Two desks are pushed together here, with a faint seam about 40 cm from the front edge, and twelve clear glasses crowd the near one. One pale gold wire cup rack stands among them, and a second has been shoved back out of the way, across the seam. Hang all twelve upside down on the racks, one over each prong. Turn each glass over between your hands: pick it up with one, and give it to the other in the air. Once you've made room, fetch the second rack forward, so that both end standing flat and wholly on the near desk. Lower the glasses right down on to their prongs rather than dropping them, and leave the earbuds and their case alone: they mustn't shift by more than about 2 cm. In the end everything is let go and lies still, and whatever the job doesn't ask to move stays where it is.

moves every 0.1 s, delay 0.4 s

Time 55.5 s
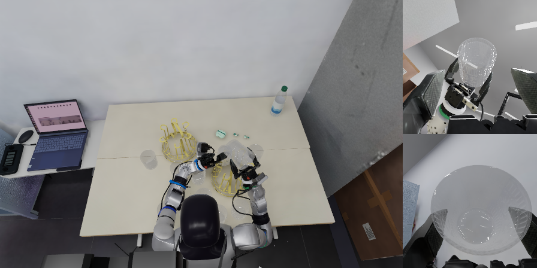C557 R527689345458428555580499560075e553755287 L512705356564423500429441461081e460739319

L505492502
L508486503
L510483504
L511480504
L513479504
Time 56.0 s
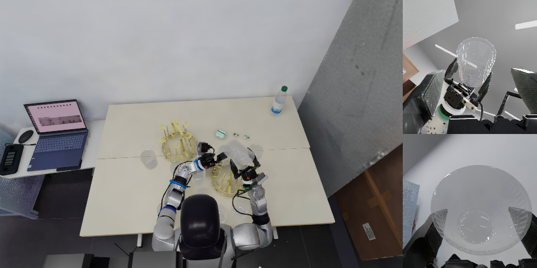C557 R527689345458428555580499560075e553755287 L513703356564423499429441461081e461738320

L513481503
L511483503
L508488503
L506491503
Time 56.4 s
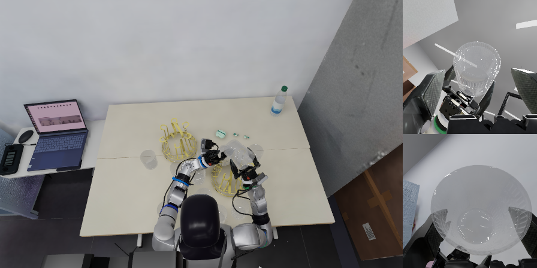C557 R527689345458428555580499560075e553755287 L518696356564423498429441461081e464734321

L503495503
L501497503
L500499502500499500474e505500498
L499499502500500500474e505501498
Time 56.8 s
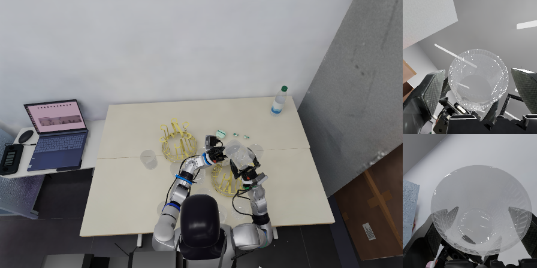C557 R527689345458428555580499560075e553755287 L522691356564423499429441461081e467731322

L499500501500500501484
L499501501500500501486
L499500501500499500486
L499501501500500500486
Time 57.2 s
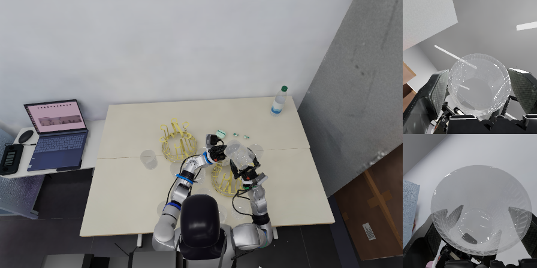C557 R527689345458428555580498560075e553755287 L522690357564423500429441461070e468731322

hold
hold
hold
hold
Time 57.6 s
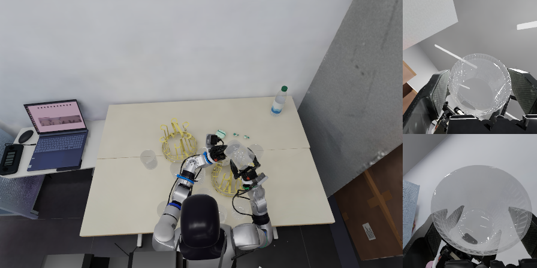C557 R527689345458428555580498560075e553755287 L522690357564423499429441461070e469731322

R501500500500500500514
R501500500500500500508
R501500500500500500506
R499502501 L500498499
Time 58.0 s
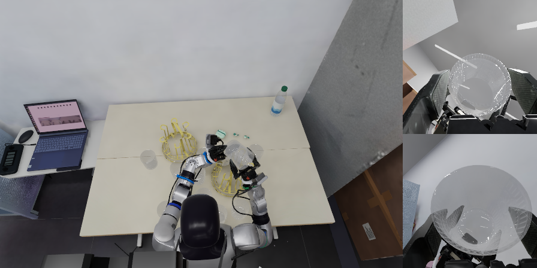C557 R527689345458428555580499560075e553755287 L522691357564423499429441461070e469731322

L500498499
L500498499
L500498499
L500498499
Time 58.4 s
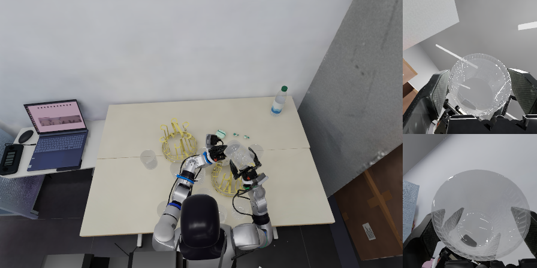C557 R528689345458428555580499560082e553755286 L522691357565424500430441461070e469731322

R502505497
R504508494
R508515487
R512518482
R511518479
R509515479
R512517484501500500500 L500498500502498502490
R515521488500501499500 L499496500504497505490
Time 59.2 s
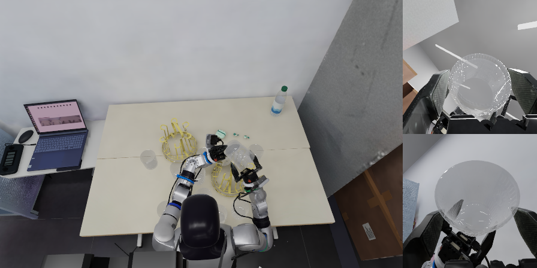C557 R530695343458429557580500560082e553756280 L522691357564424499429441461070e469730322

R522525499494503497500 L499495499507496508490
R526528507490504494500 L498496499509495510490
R519518507492503495500 L499497499507497507490
R519517512490503495500 L500500497509496510490
